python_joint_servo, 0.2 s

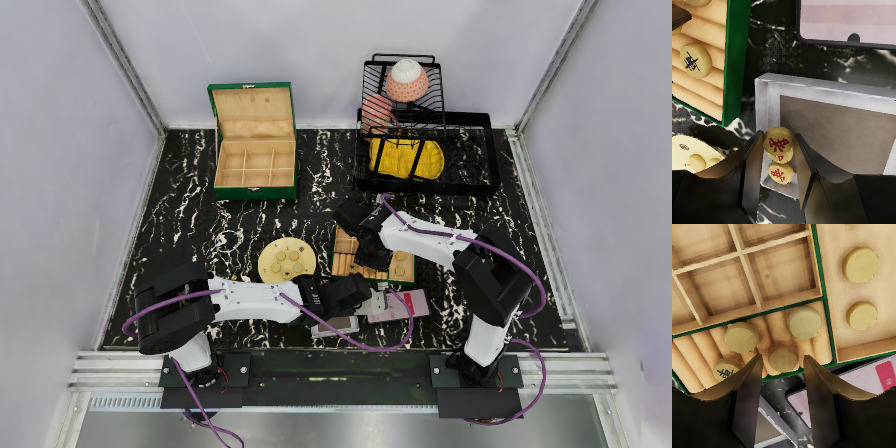R joints 46 103 69 -48 18 64, 248 -84 45, 31 -13 -94, -34 -94 1, 35. L joints -71 95 49 -15 -19 21, 173 11 27, 46 -32 -83, -89 -13 -44, 25. Camera -163 -6 950, 51 1 -86, 0 -100 -1
right.servo_j([0.797, 1.792, 1.205, -0.846, 0.313, 1.120])
right.gripper.move(0.035)
left.servo_j([-1.246, 1.656, 0.850, -0.270, -0.329, 0.361])
left.gripper.move(0.025)

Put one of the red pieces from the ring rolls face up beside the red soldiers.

right.servo_j([0.795, 1.795, 1.190, -0.825, 0.309, 1.115])
left.servo_j([-1.247, 1.659, 0.837, -0.218, -0.309, 0.370])
left.gripper.move(0.014)
